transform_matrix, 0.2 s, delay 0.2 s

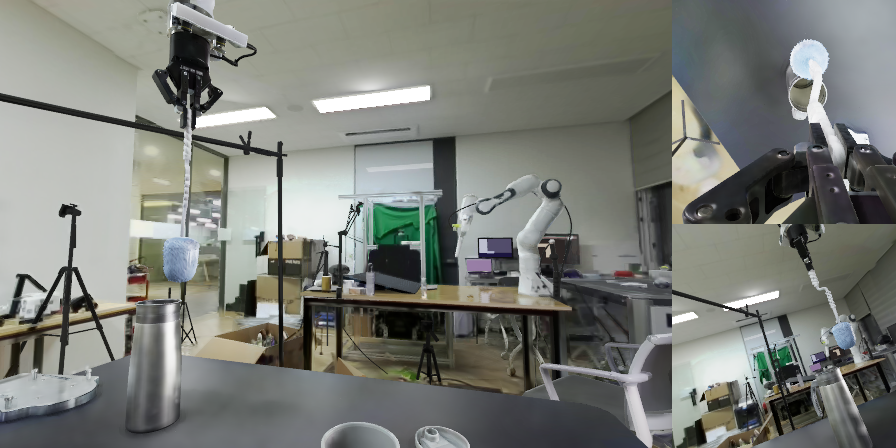R 540 209 589, 2 1 -100, -92 40 -1, 13. Camera 86 -321 333, 91 41 8, 42 -91 0
matrix: -0.399 -0.917 0.016 0.540 -0.917 0.399 0.010 0.209 -0.015 -0.010 -1.000 0.589; gripper: 0.013

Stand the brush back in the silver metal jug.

matrix: -0.401 -0.916 0.000 0.562 -0.916 0.401 0.000 0.259 0.000 0.001 -1.000 0.584; gripper: 0.000
